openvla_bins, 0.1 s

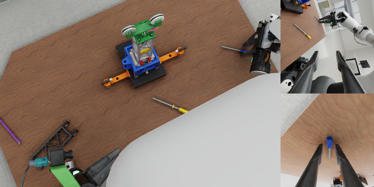R 259 -104 815, -21 11 97, -25 95 -16, 21. L -49 118 656, 72 -65 25, 35 3 -94, 29. Camera 817, 0 -17 -99

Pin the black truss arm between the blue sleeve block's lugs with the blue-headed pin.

128 127 129 129 128 128 129 128 128 128 128 128 128 180
